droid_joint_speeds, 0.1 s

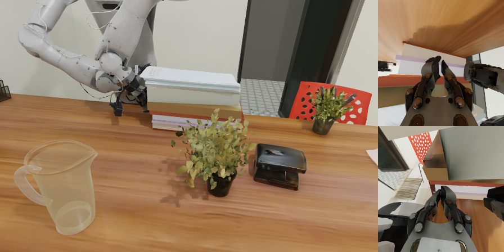R joints -37 -73 -28 -91 -49 5 -13, 124 200 53, -9 97 -24, 100 9 0, 0. L joints -16 -90 56 -98 -29 19 -63, 231 188 52, -24 51 -82, -86 -50 -6, 0. Camera 1110 466 498, -86 -12 -50, -16 99 4

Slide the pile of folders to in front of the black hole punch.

[-0.01, -0.08, 0.02, 0.07, 0.02, -0.01, 0.02, 1.00, -0.02, 0.05, 0.04, -0.03, 0.03, -0.03, 0.02, 1.00]
